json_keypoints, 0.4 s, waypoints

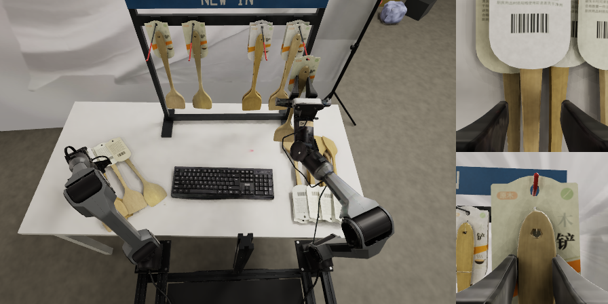R 435 -209 470, 93 -3 36, -4 -100 1, 28. L 304 583 63, 16 23 -96, 61 -79 -9, 45. Camera -146 24 1016, 51 0 -86, 0 -100 0
{"right": {"points": [323.7, -205.1, 426.5, 436.3, -185.1, 469.9, 434.5, -232.6, 470.4]}, "left": {"points": [284.0, 555.7, 178.2, 323.3, 557.9, 60.3, 283.9, 609.0, 65.9]}}

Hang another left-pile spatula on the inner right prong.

{"right": {"points": [334.1, -204.0, 427.5, 446.5, -198.4, 470.3, 445.6, -218.4, 470.6]}, "left": {"points": [280.7, 555.5, 163.9, 319.2, 557.2, 45.7, 279.4, 608.1, 51.2]}}
